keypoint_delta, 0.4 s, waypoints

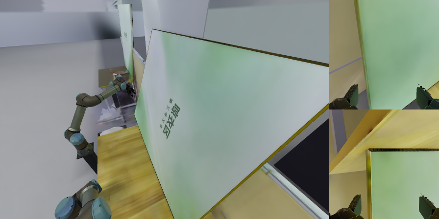R 89 1104 84, 49 22 84, -83 -19 53, 83. L -421 856 1394, 61 75 -26, -17 -20 -97, 82. Camera 1195, 0 62 78, 100 0 0

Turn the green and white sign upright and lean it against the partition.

R534519536495499502503500497 L552521501499498496500500505
